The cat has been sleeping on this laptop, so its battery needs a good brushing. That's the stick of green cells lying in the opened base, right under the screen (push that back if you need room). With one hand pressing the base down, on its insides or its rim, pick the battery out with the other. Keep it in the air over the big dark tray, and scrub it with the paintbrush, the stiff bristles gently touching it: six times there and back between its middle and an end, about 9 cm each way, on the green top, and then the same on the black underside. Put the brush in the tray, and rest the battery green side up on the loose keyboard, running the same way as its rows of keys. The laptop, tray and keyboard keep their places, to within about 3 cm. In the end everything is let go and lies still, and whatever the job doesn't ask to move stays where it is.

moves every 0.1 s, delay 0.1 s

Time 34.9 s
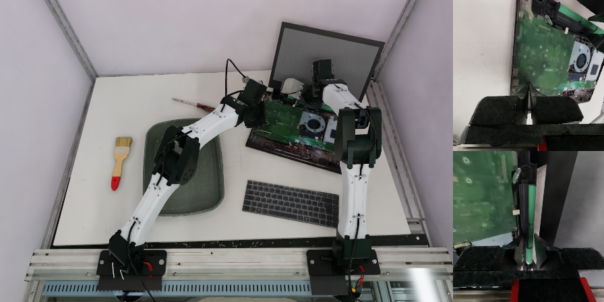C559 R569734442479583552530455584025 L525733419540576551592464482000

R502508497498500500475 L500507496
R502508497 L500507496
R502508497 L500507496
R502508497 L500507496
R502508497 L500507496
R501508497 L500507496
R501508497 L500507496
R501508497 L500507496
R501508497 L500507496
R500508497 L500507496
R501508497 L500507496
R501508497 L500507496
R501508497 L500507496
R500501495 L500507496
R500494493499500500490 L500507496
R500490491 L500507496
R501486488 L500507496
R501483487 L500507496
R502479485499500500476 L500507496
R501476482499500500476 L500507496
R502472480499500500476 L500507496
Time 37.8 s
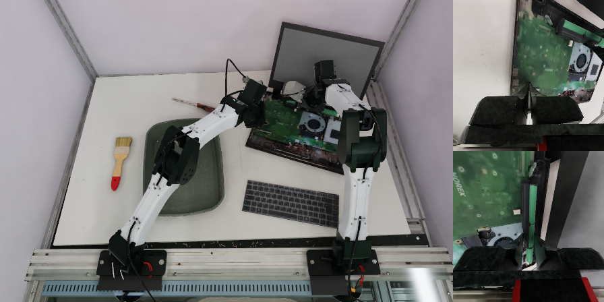C559 R569732434479586546530460587024 L525733419540576551592464482000

R501469500507500500490 L500507496
R501469501507500500490 L500507496
R501469502507500500490 L500507496
R500472506507500500490 L500507496
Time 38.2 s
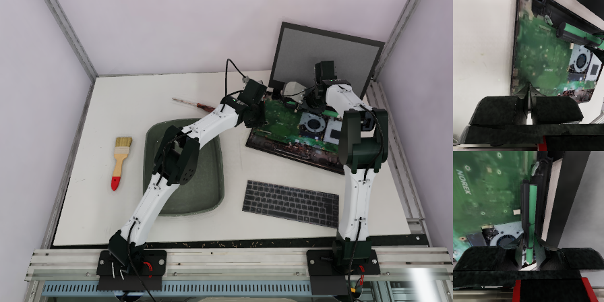C559 R569729433479586547530460587024 L525733419540576551592464482000

R500479506506500500490 L500507496
R500490504503500500490 L500507496
R500500503 L500507496
R500505502 L500507496
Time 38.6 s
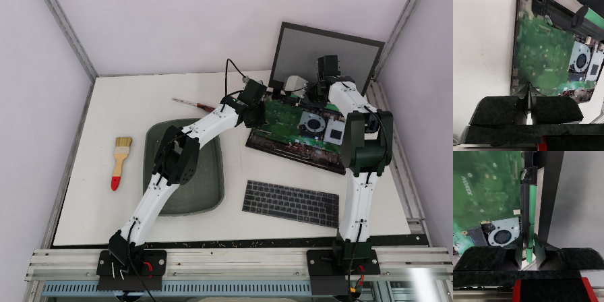C559 R569723434479583551530455584024 L525733419540576551592464482000

R500504502 L500507496
R500504502 L500507496
R500504502 L500507496
R500504502 L500507496
R500504502 L500507496
R500504502 L500507496
R500504501 L500507496
R500504501 L500507496
R500504501 L502488498501500499500
R500504501 L503469499504500497500
R498486494501502500490 L505448500507500495500
R496466488503505501490 L506427501509501492500
R492455476501509501490 L500407492509500484500
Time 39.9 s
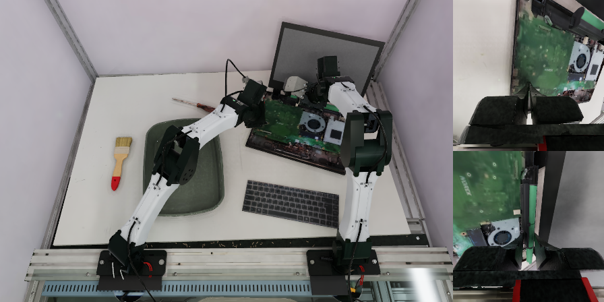C559 R569724434479583551531456584024 L525733419540576551591464482000

R490446464499513501490 L493387483509500476500
R481442453497514500490 L485380473507499467500
R475447448495514500490 L484374477507498459500
R468462446492514500490 L477382477505497453500
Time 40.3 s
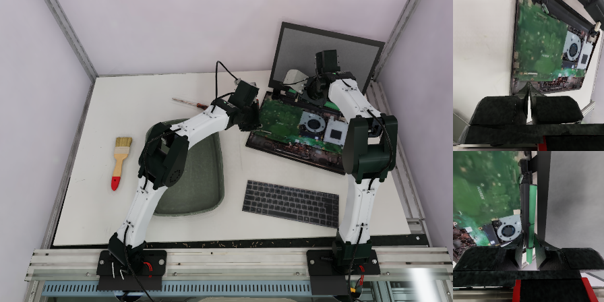C559 R564709427483582554539455580024 L518720408550571549586451484000

R465476446490513499490 L471396473501498452500
R462487448490512498490 L459409470498499451500
R459489451491511498490 L450411470498500449500
R459484455494511498490 L441413474500501450500
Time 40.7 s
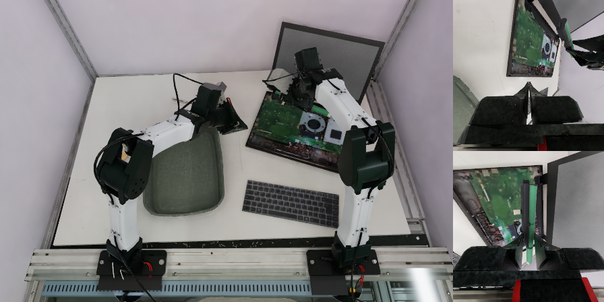C559 R549705416486586548545462581024 L502709399569554549563422498000

R459478458497510498490 L434415478503501452500
R460471461500510497490 L435421480506503457500
R459465464503510498490 L436429478506504462500
R459460467505510498490 L451436478508508469514
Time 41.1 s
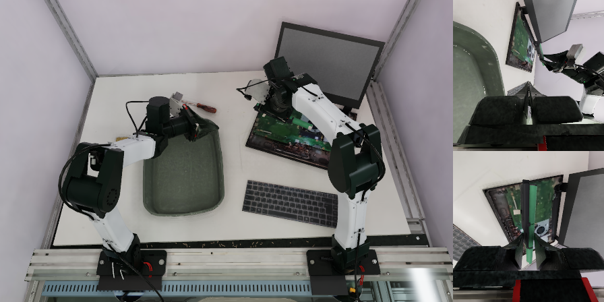C559 R532705405489589544547466582024 L478701395580529553528404510000

R459462468505510499490 L464441478509511475513
R461465467505510499490 L486447480510514481530
R463470468504510498490 L499456482510516486518
R464477468504510497490 L510468485508516491530
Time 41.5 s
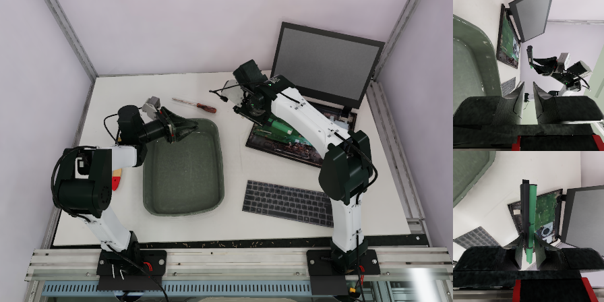C559 R514695397488587549550463578024 L469693392586510550508401506030

R464482469503510496490 L513479489505515493518
R469489472502510495490 L514481492504513495531
R475492475502510495490 L516479494505513495519
R492494483502510495490 L513474496507510497513
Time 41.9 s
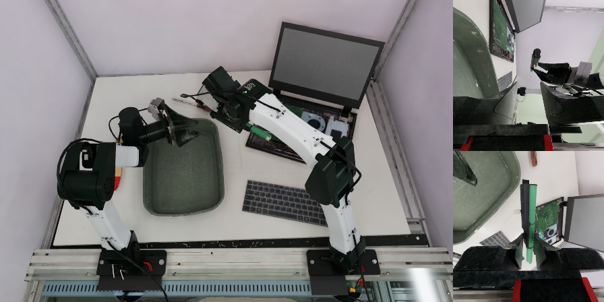C559 R500691390488585551553462576024 L470696390591507542504400509058

R507495491502509494490 L510471498508508497500
R515495496502507494490 L507470498508505498500
R515494499502506494490 L505471500508504498500
R513494500502505495490 L505472500507504498500
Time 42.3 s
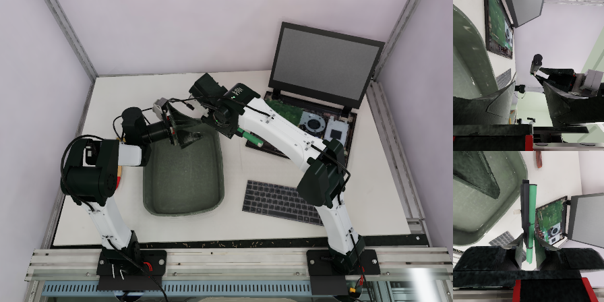C559 R496691386490585551555462574024 L472695389593505538503400508065

R513494501502504495490 L505473500507504498500
R511496501502503496490 L504476500506503499500
R508498500501502496490 L502482499505502499500
R505498500 L501487498503501500500
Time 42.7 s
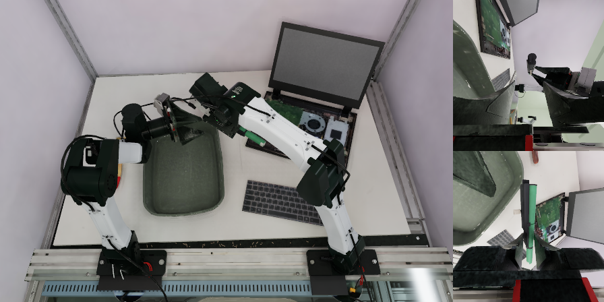C559 R498690386495585553556459572024 L473691390594503535501400504065

R503499500 L500491498
R500500500 L500494499
hold
L500503501
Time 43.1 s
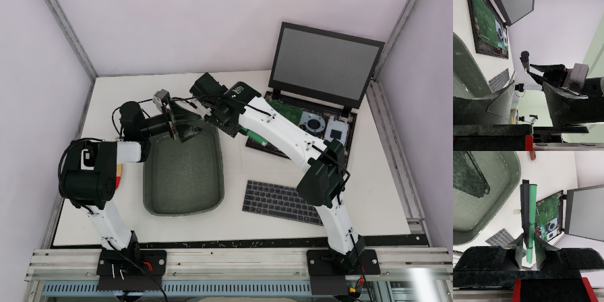C559 R499689386497585553556458571024 L473688389594501534501400500065

L500504501
L500504501
L500503501
L500502501
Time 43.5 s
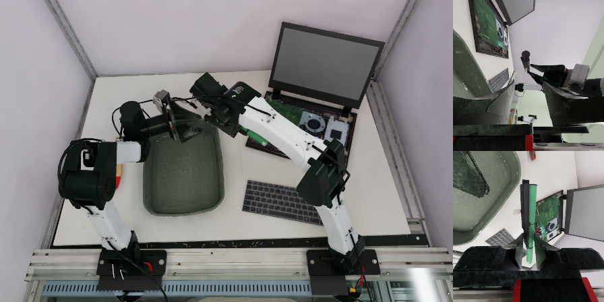C559 R499689386497585553556458571024 L473688389594502534501400502065

L500502501
L500502501
hold
hold
L509502505500501500500
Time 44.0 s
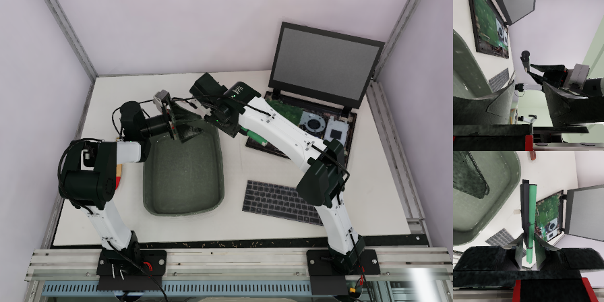C559 R499689386497585553556458571024 L473688389594502534501400502065

L519503509500502500500
L528505513499504500495
L531510515498504500495
L530513516496503500494
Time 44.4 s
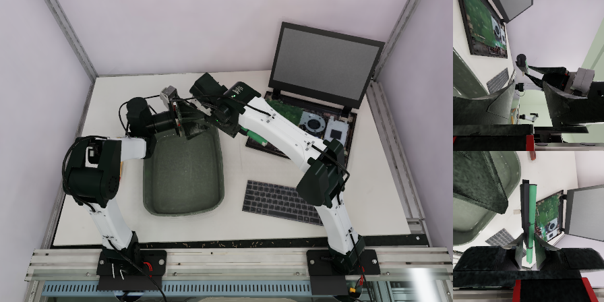C559 R499689386497585553556458571024 L481687391596501528501400499061

L529512517496502500500
L528510517496501499495
L528510517496501499500
L518510513495499500500
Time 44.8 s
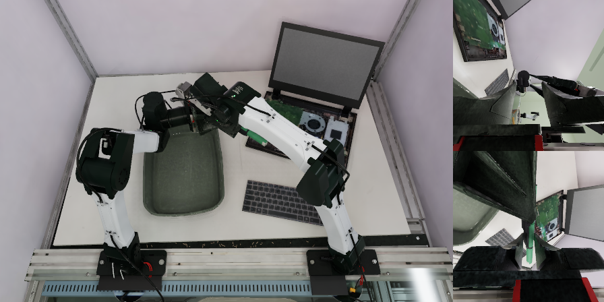C559 R499689386497585553556458571024 L491689394597501524501400498057

L508508510495498500500
L500507507495498500500
L498506506496498500500
L498505506496498499500
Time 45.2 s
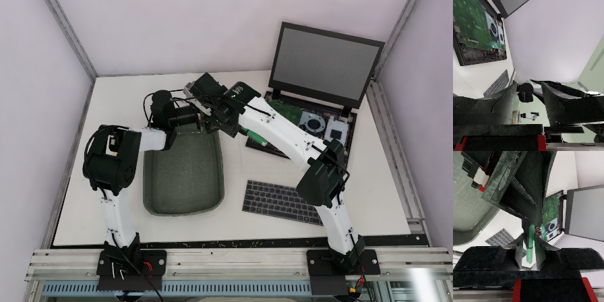C559 R499689386497585553556458571024 L494690395597501523501400499056

L498506505495498500500
L498506505496498500500
L498504504497499500500
L498502503
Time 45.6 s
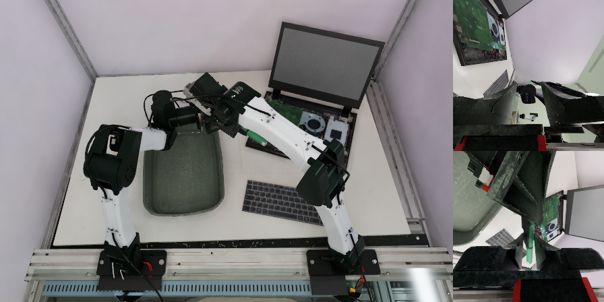C559 R499689386496585553556458571024 L494691396597502524501400501056

L498501502
L498500501
L498500501
hold
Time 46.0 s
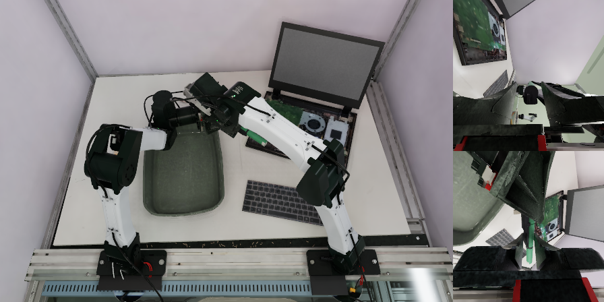C559 R499689386496585553556458571024 L494691396597502524501400503056

hold
hold
hold
hold
L500500500500500500460
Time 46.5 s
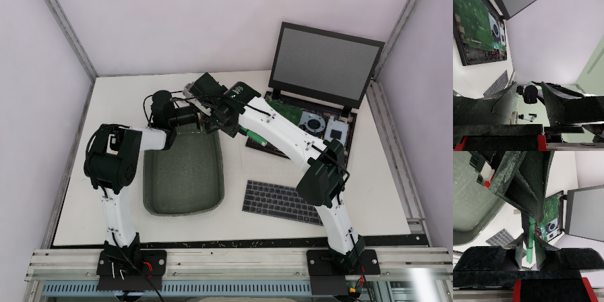C559 R499689386496585553556458571024 L493691397597502525501400503056

L500500500500500500460
L500500500500500500460
L500501499500500500479
L500501499500500500479
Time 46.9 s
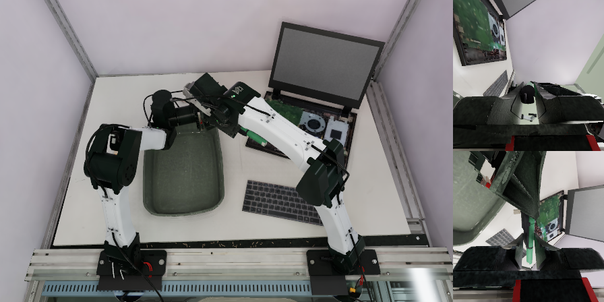C559 R499690386496585553556458571024 L493691397597502524501400503022

L500501499500500500479
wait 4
R500499500501500500531
R501499500501500500531
R501499501501500500529
R503499499
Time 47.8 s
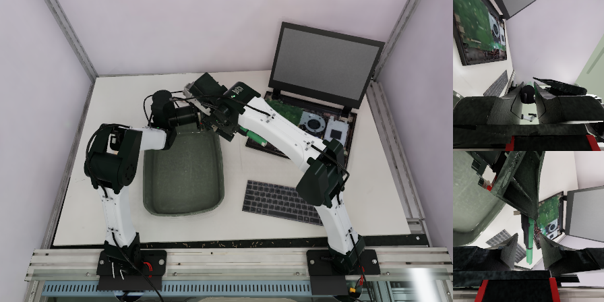C559 R498690387495584554557458571054 L494691397597502524501400503022

R503499498
R503498498
R504498498
R503498499 L500498499
R503498498 L500498499
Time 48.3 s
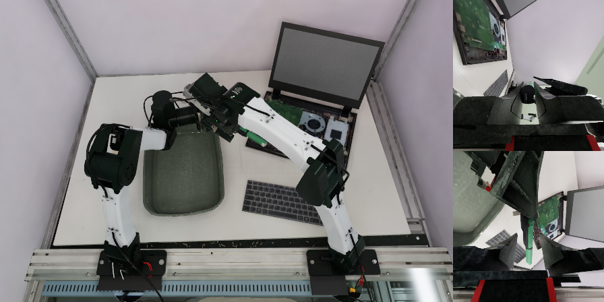C559 R498690387496584554557458571054 L493692396597502524501400504022

R505480490499505514500 L500497500
R507462482498510527500 L500497500
R505452474495515540500 L500497500
R500446475494519550500 L500497500
R495455475490519554500 L500497500
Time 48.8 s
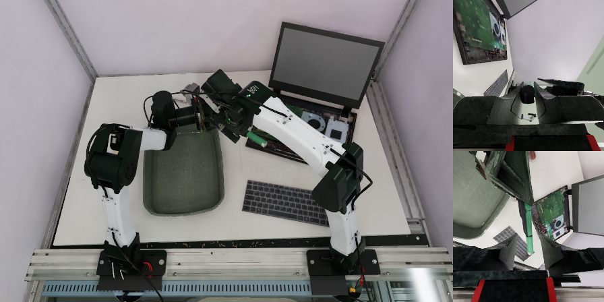C559 R504679380482583553572475564054 L493692396597502524501400504022

R491468474486518554500 L500497500
R494482477483517553500 L500497500
R498489480483517552500 L500497500
R506492483485517552500 L500497500
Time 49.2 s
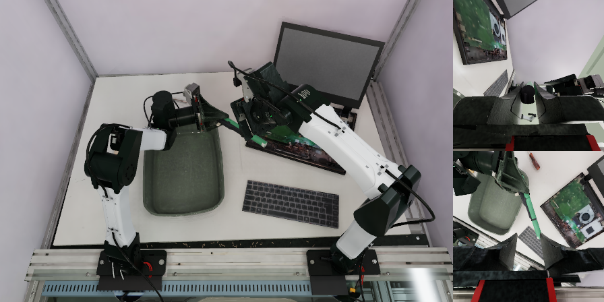C559 R510674371457576550587518547054 L493692396597502524501400504022

R510489486487517553500 L500497500
R514486487490516554500 L500497500
R517483488491515555500 L500497500
R521482486493513556500 L500498500
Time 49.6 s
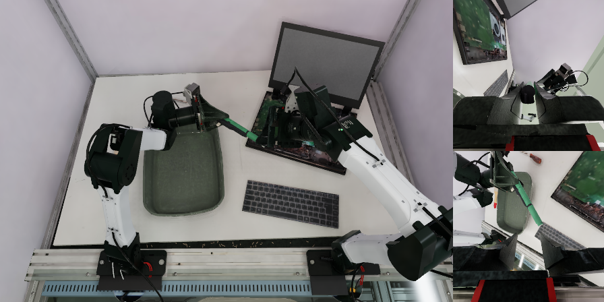C559 R522678365441559555578559520054 L493692396597502524501400504022

R525481484494511557500 L500497500
R520484487495505553500 L500498500
R513486490496499548500 L500498500
R500490495498490540508 L500498500
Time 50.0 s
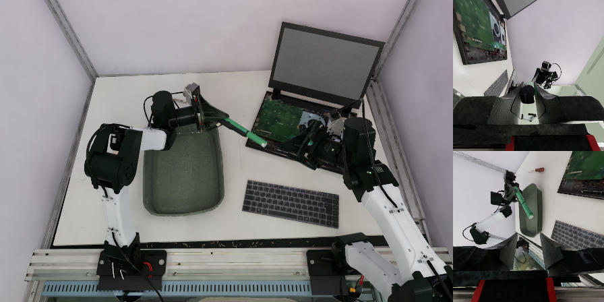C559 R533680361432535565548588502054 L493692396597502524501400504022

R494494498499485533508 L500498500
R489496500501481526510
R487497502502480521505
R487500502503479517508
